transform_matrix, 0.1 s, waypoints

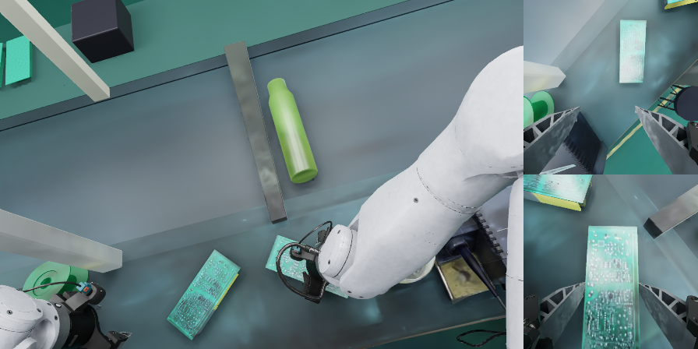R 265 -36 39, 19 28 -94, 83 -55 0, 72. L 231 344 162, 6 -6 -100, -73 -68 0, 82. Camera 141 -47 857, 39 8 -92, -21 -96 -17
right matrix: 0.519 0.834 0.188 0.265 0.786 -0.552 0.278 -0.036 0.336 0.003 -0.942 0.039; gripper: 0.072
left matrix: 0.681 -0.730 0.058 0.231 -0.728 -0.683 -0.063 0.344 0.086 0.000 -0.996 0.162; gripper: 0.082

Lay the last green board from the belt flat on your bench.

right matrix: 0.514 0.836 0.192 0.264 0.787 -0.548 0.283 -0.036 0.342 0.005 -0.940 0.029; gripper: 0.031
left matrix: 0.682 -0.729 0.060 0.232 -0.726 -0.685 -0.065 0.344 0.089 0.001 -0.996 0.161; gripper: 0.083
